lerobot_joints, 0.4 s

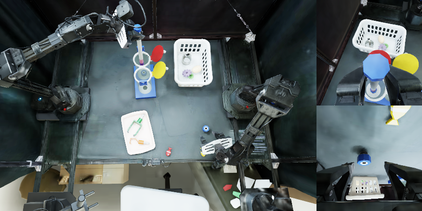R joints 62 15 28 -27 75 -27, -186 -261 53, 57 19 -80, -26 96 5, 57. L joints 29 -14 9 -14 39 17, 189 55 361, 24 -80 -55, -96 -29 -1, 14. Camera -320 -10 1021, 29 0 -96, -1 -100 0
{"right_j1.pos": 61.6, "right_j2.pos": 15.4, "right_j3.pos": 28.0, "right_j4.pos": -27.3, "right_j5.pos": 74.9, "right_j6.pos": -27.4, "right_grip.pos": 95, "left_j1.pos": 28.7, "left_j2.pos": -13.8, "left_j3.pos": 9.0, "left_j4.pos": -13.9, "left_j5.pos": 39.4, "left_j6.pos": 17.2, "left_grip.pos": 23}

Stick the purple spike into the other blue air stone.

{"right_j1.pos": 60.0, "right_j2.pos": 14.9, "right_j3.pos": 33.1, "right_j4.pos": -27.9, "right_j5.pos": 70.9, "right_j6.pos": -27.4, "right_grip.pos": 96, "left_j1.pos": 30.1, "left_j2.pos": -13.7, "left_j3.pos": 8.7, "left_j4.pos": -13.6, "left_j5.pos": 38.9, "left_j6.pos": 17.1, "left_grip.pos": 0}
